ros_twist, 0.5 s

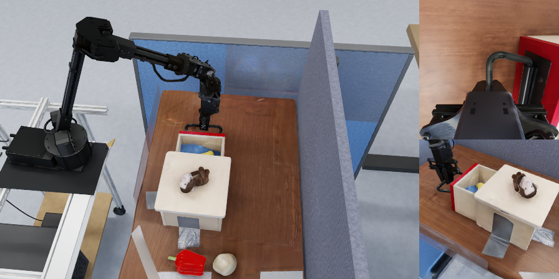R 310 140 45, 1 -25 -97, 9 -96 25, 8. Camera 430 -474 834, -10 58 -81, 99 16 -1

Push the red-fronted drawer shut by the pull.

twist: {linear: {x: 0.005, y: -0.104, z: -0.005}, angular: {x: 0.00, y: 0.00, z: 0.00}}
gripper: {position: 0.000}
